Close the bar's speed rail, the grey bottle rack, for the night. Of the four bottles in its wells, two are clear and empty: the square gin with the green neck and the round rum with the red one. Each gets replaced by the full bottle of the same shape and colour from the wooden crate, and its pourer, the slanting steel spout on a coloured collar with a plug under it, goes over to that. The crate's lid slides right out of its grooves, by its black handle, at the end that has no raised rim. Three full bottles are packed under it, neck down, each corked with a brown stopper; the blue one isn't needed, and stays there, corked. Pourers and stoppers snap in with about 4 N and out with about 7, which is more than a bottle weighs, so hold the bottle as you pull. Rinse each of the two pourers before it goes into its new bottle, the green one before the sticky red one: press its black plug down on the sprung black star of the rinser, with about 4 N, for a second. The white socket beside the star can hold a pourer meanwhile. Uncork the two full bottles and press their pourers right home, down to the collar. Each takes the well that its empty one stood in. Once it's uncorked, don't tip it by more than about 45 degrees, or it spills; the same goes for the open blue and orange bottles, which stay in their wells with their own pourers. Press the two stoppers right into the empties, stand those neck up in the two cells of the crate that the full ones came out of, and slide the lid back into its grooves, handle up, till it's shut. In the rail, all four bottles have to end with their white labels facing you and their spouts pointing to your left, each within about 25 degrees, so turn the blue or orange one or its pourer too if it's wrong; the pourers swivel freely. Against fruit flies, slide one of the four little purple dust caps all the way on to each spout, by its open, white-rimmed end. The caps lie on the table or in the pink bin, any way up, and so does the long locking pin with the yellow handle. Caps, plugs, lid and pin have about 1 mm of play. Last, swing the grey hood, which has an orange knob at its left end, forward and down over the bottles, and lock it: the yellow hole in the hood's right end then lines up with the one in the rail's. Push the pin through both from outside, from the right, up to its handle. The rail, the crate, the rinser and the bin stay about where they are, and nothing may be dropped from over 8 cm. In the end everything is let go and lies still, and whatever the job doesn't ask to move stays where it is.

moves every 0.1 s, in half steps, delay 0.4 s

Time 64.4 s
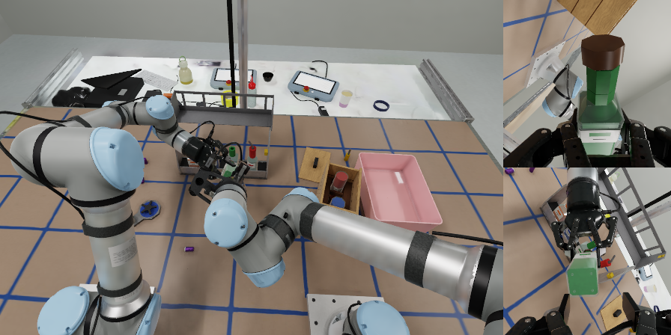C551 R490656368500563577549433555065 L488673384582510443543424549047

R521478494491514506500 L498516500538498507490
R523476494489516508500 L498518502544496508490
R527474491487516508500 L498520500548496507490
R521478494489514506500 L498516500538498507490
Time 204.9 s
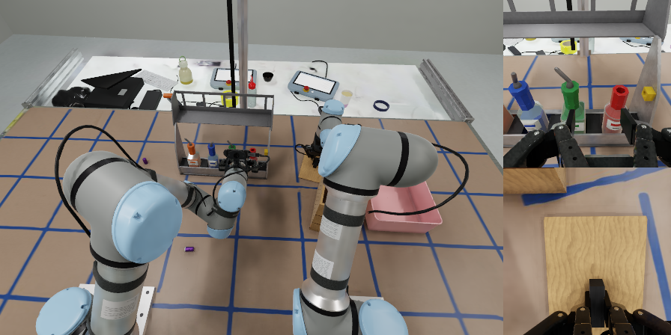C551 R577734447500600500405500531017 L494694420505546589600500494057

L496494499
L496496501
hold
hold
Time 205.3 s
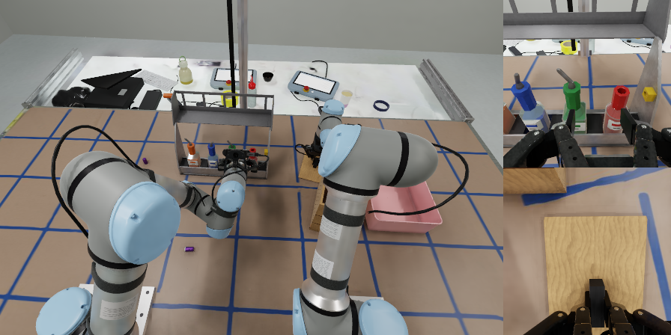C551 R577734447500600500405500531017 L493693420505546589600500494057

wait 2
L492500503
L474502511494496499500
L443508523487488496500
L405514534480480493500
L363520542472470489500
L323526541465462486500
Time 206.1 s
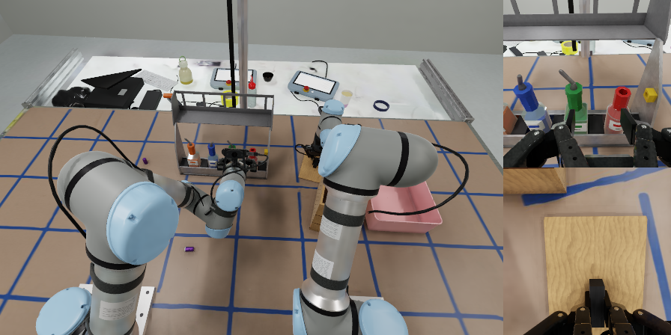C551 R577734447500600500405500531017 L492693420505546588600500494057

L287534533458452481500
L255540517451442477500
L233546495448434471500
L290536486459446475500
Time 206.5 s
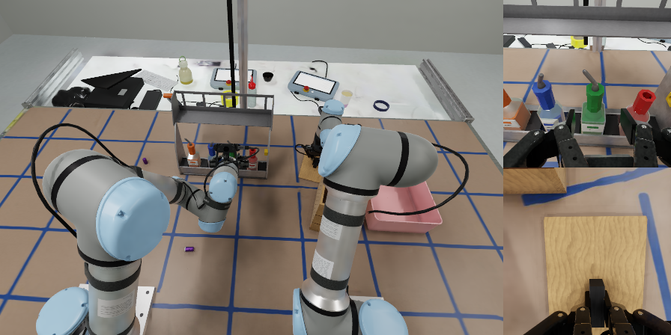C551 R577734447500600500405500531017 L482694424500553585600498501057

L281540461456440472500
L278542433455434468500
L262548404450422462500
L313538415460436469500
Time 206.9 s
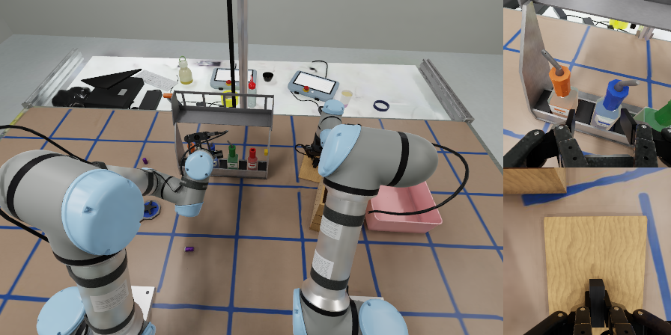C551 R577734447500600500405500531017 L454698427488568572597492524057

L319540389459430467500
L331538369459424463500
L337540343458416459500
L349538325457410455500
